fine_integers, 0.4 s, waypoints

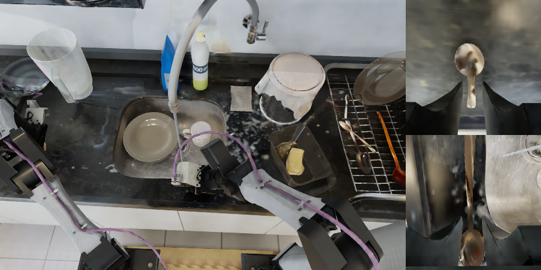R 232 -3 39, 16 53 -83, 98 -1 18, 25. L 316 566 15, -1 -1 -100, 0 -100 1, 24. Camera -32 0 849, 48 1 -88, 4 -100 1
23217,-295,3859,-19268,-20019,-7423,2472,31564,56599,1505,31347,-18,-128,2432

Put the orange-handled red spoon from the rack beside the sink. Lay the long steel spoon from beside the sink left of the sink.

24470,-3568,8794,-19938,-19163,-9151,2504,30906,54443,6752,32083,-1270,1829,2498
